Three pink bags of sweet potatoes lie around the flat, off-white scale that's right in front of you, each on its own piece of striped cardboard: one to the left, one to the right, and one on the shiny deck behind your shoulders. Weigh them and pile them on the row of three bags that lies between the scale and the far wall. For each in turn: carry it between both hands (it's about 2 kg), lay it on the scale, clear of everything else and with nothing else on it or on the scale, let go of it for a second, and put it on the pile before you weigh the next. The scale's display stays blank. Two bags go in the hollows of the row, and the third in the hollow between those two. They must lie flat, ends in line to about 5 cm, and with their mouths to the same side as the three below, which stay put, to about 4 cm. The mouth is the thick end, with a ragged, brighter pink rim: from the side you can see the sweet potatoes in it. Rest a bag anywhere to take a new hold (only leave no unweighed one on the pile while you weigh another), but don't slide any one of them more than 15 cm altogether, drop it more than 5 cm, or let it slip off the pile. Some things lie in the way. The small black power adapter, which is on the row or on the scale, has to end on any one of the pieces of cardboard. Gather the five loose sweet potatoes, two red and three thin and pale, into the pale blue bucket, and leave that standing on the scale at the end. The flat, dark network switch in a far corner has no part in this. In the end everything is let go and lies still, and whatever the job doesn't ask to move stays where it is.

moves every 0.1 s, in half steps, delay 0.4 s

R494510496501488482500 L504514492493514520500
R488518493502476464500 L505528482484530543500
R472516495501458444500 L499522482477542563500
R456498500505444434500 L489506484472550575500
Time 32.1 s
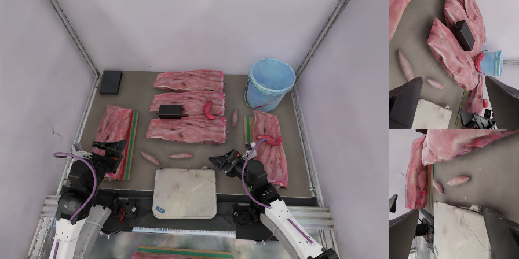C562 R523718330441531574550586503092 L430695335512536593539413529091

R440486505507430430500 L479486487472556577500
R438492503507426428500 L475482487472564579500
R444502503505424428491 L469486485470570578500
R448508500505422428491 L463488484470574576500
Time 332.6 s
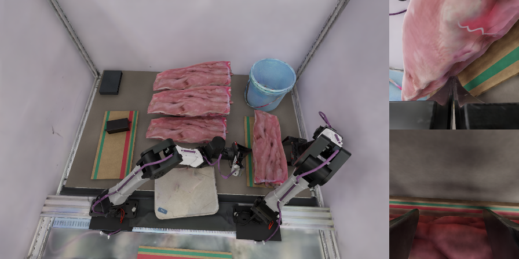C562 R604743345468594510489507401091 L569733346599511493487585450000

R316330503501510600500 L560198373542538424500
R314316503503510600500 L556200373543540428500
R312306503505512600500 L552202369541542430500
R308292501505512602500 L544202368541544434500
R302286498505514604500 L538204364541546438500
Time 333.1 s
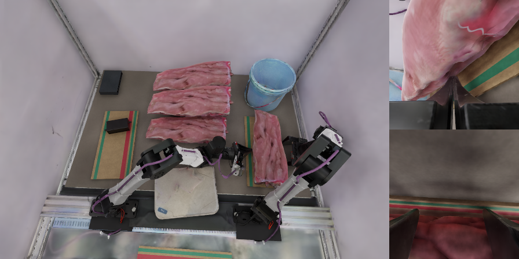C562 R605743346469594511489508401091 L569733346599512494487585449000

R295278494505514606500 L531206362541548440500
R291270492507516606500 L527208363543550440500
R287258490509516604500 L519206361545554440500
R281248486511518604500 L513204361547556438500
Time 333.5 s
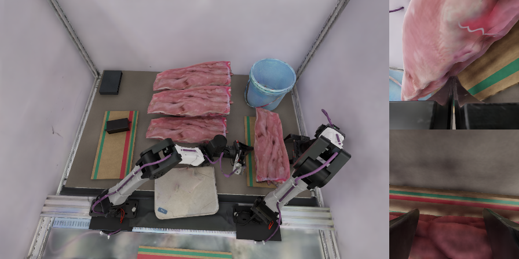C562 R606738347472595514489511401091 L570729347599512494487585450000

R275236485513518603500 L503202364549558438500
R271228483515518601500 L496202366549558438500
R265224481517518601500 L488204368551556437500
R259224480517516599500 L480210371551554439500
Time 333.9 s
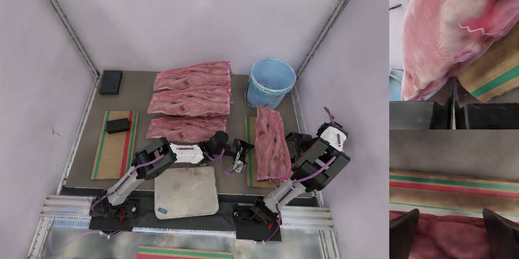C562 R604732346472595515487512402091 L569722347599515493484585450000

R255228486523512597500 L470216379551550439500
R253228492527510595500 L462220386551548439500
R247228494530504591500 L453224396551540441500
R244226498532500589500 L443224405551532441500
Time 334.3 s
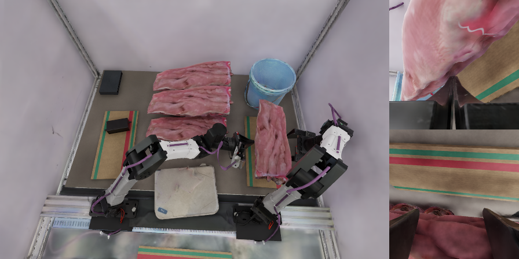C562 R601721345473594519483515403091 L565711347598515489482586453000

R238226501534494584500 L434226413551526441500
R234230499534486582500 L426230417551520441500
R232248497530478581500 L420242420549514444500
R235278485522468583500 L420262414547510446500
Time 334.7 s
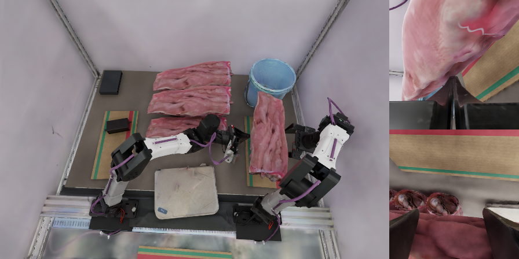C562 R592706346474594524480519404091 L556697348598515488481588457000

R236308469514458581500 L423288400542504450500
R242322458514450575500 L425302389540502450500
R245334444515440569500 L424316385538498450500
R250344432517432563500 L422326386534496448500
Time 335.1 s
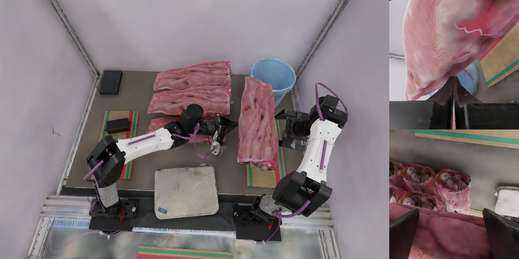C562 R578689352476592533483529406091 L542681353599512497488591461000

R262370417515426559500 L428340381529492447500
R273394403513420555500 L432352379525490445500
R284412388511416554500 L438362381519488441500
R292422378511414554500 L438366387517486437500
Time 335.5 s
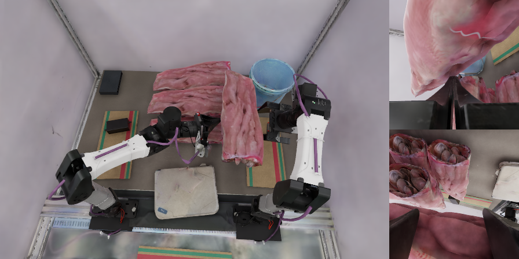C562 R559680353470591528491527404091 L523671350598511514495593462000

R302432369511410554500 L441374393509484434500
R307436363511408554500 L441380403503480430500
R315438363511406554500 L448390414494474426500
R321450360508404552500 L452402426486470427500
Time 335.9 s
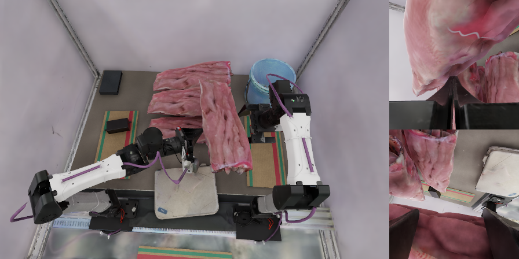C562 R542681347468593518511522403091 L508671338594511532502592460000

R333462362504402552500 L463420442481464429500
R341470359500400550500 L476440455475460435500
R349474359498396550500 L486446467471456437500
R353476357494394550500 L491448480467450438500
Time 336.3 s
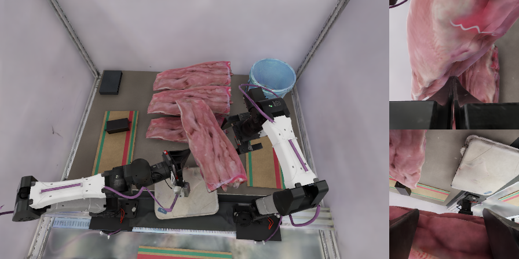C562 R528688335471596503535513407091 L496678318589512544511588454000

R363490352484390549500 L496460500467440440500
R368502344472390543500 L499472518467432442500
R384516341460394538500 L502484546473422445500
R398524339451400532500 L500486574481412447500
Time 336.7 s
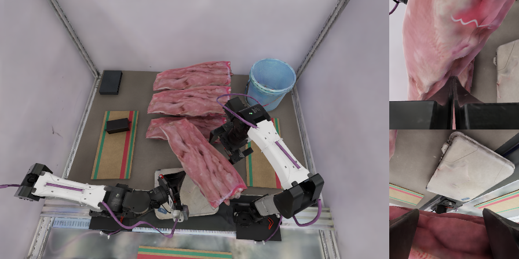C562 R522697327480598498559511420091 L494689303585518550513584447000

R416526344445414531500 L497488600492408452500
R430528345437426529500 L490488621502408458500
R442520343431444527500 L478474633512410459500
R454516340427456524500 L471464642518412463500
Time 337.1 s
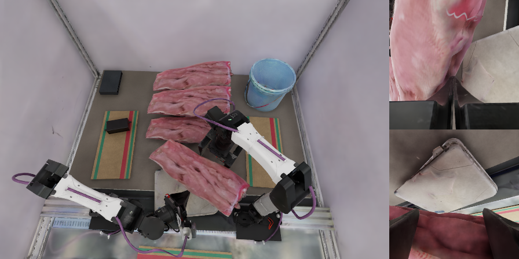C562 R517708324491600497583506444091 L498704292582528549511578438000

R464502338423468522500 L463446646526414465500
R470494333421478518500 L455438646530416467500
R480490335418482510500 L449438647533422476500
R490490336416488502500 L441444649535428486500
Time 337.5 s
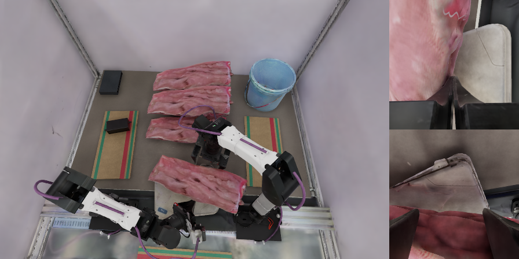C562 R514721324496600498594503467091 L503721288578536551512572431000

R489504388440490501500 L452472620526448497500
R485522441464492500500 L466502594518466503500
R482522495486498503500 L476514551508482506500
R478520549508502506500 L486528507500498506500
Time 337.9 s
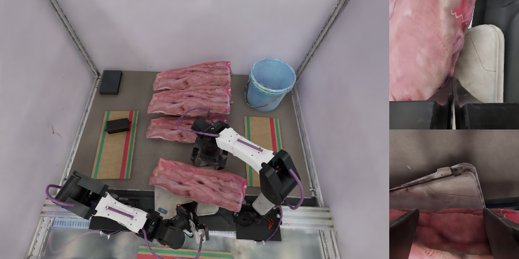C562 R513725325495600500596505474091 L505726288578536552514570430000

R478516545506502506500 L483524511500498506500
R476512541508502508500 L483520513502496506500
R478506537508502508500 L483516517502496504500
R478502535510502506500 L483514517502496504500
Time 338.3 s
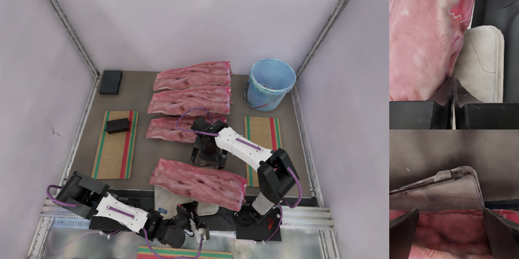C562 R513727326495600499597504474091 L505727288578537551514569429000

R478502535510502506500 L483514517502496506500
R478502535510502506500 L481516517502496506500
R480502535510500506500 L483514513502496506500
R484502533510500506500 L485512513502496504500
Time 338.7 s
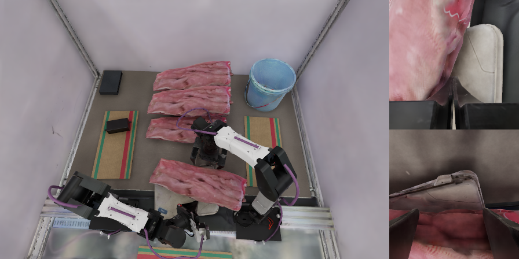C562 R513728326495600497596504474091 L505727288577537551514569429000

R491504530512500501500 L490504510
R497504528512500499500 L494502508
R503504526512500497500 L496500506
R507504524512500495500 L498498504
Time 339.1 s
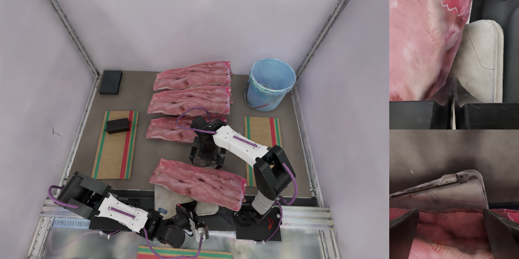C562 R511728327493600496596506474091 L504729289577538552513570429000

R511504519510500494500 L498498504
R513502515508502494500 L498498504
R512502509506502494500
R510502508504500496500
